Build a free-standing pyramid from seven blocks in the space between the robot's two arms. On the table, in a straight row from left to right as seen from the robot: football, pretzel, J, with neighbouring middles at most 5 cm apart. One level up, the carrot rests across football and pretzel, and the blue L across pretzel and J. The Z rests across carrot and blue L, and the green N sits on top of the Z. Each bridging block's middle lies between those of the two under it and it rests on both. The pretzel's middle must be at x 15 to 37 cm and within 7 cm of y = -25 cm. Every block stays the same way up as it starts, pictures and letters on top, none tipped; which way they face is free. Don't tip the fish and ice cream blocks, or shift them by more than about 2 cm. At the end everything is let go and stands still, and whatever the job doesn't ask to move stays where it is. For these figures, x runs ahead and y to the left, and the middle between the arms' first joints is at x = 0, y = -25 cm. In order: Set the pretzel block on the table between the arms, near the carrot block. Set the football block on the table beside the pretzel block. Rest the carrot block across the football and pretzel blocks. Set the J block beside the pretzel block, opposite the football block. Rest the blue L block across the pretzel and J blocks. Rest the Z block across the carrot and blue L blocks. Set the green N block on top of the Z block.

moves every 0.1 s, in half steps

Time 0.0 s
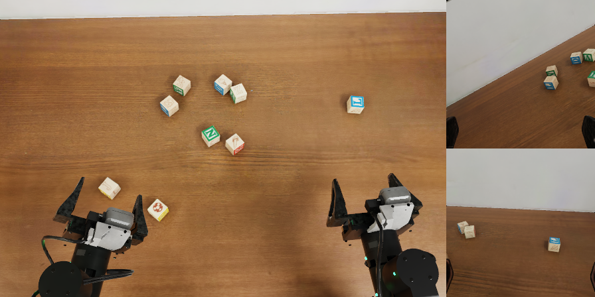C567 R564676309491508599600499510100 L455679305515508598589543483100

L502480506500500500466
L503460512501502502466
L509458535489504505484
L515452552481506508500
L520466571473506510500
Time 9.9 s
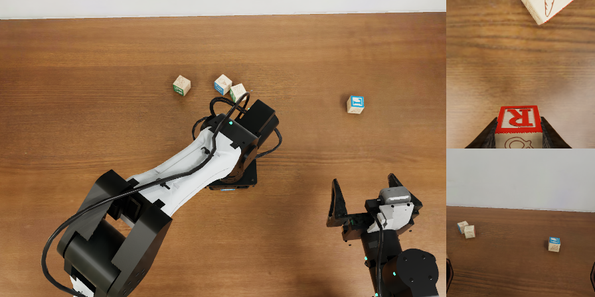C567 R564676309491508599600499510100 L506712319500600510600500503030

L491506508503496505490
L491502508505496504490
L491498508505496504490
L491498508505496504490
L492496510505496504490
L492496510505496504490
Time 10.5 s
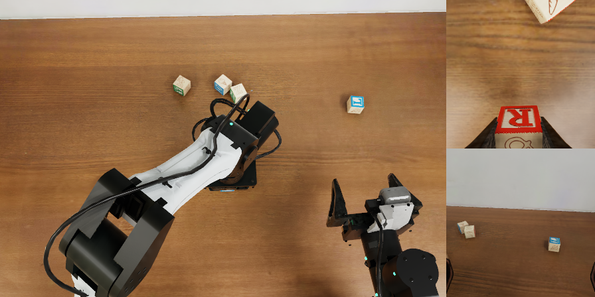C567 R564677309491508599600499510100 L506713319499600510600500503030

L494496509505496504490
L495496508504496502490
L496496505
L498496504
L499496503
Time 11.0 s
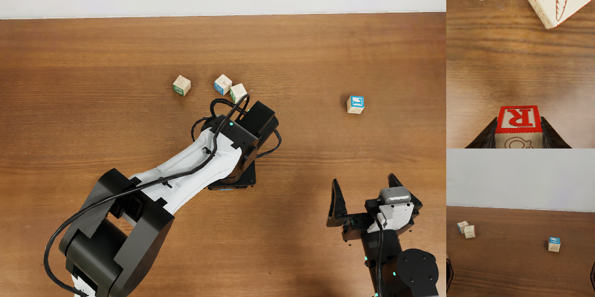C567 R564677309491508599600499510100 L505713319497599511600502505030

hold
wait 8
L505510504503500498490
L508522509
L503528505
L494534494
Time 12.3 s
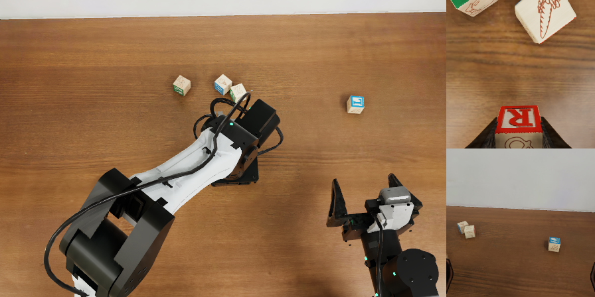C567 R564677309491508599600499510100 L507713322501599515600499505030

L491534489
L490530488496500505490
L491524489
L491522489
L492518491
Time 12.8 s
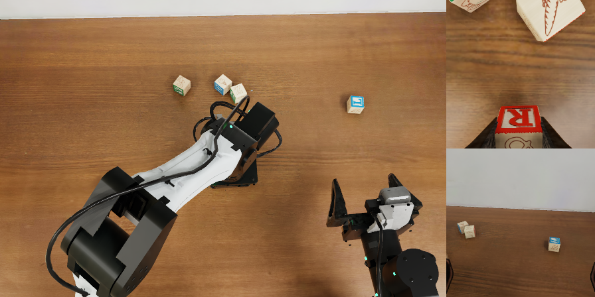C567 R564677309491508599600499510100 L507715322500599515600499505030

L493518493
L492524491493500504490
L492532491492500505490
L495526492493500504490
L496516493
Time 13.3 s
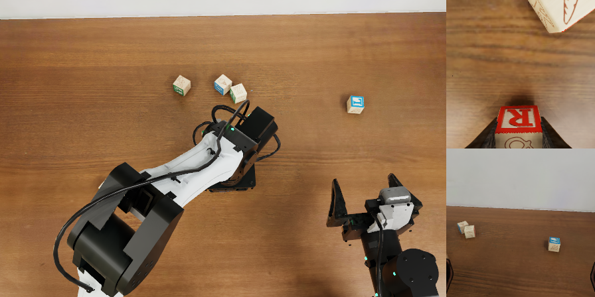C567 R564677309491508599600499510100 L505719320497599512600502505030

L499506498498500501537
L500502500500500500537
L500502500500500500520
hold
L508460509505500497500
L515418519511500491500
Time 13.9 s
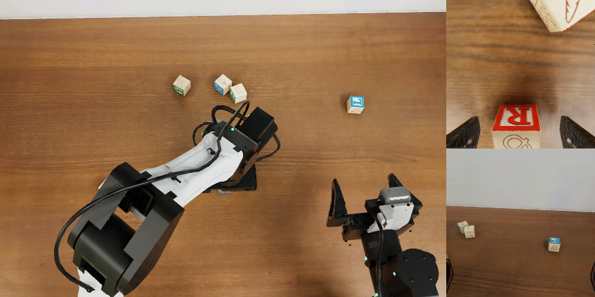C567 R564677309491508599600499510100 L505719320497599511600503505066

L520374523514500488500
L524334530520500482500
L525356531521500481500
L500394512517512486500
L470434484507524496500
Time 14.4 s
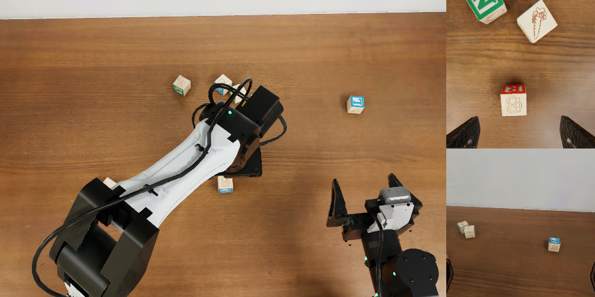C567 R564677309491508599600499510100 L506701322501599516600499503066

L445458467500538500500
L428468463498546501500
L425476466497552502500
L428480463496558501500
L430482462496560501500
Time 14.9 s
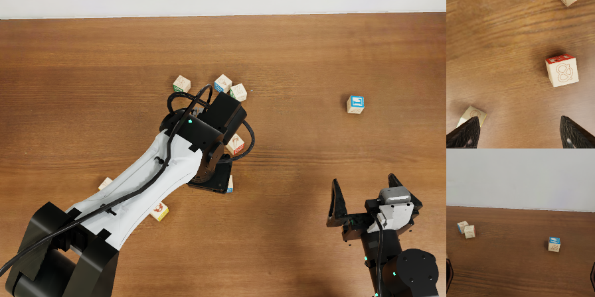C567 R564677309491508599600499510100 L490700315499599512598504479066

L430482462494562499500
L432484461494562499500
L434486462496562498500
L460486471498548497500
L469494475496544498500
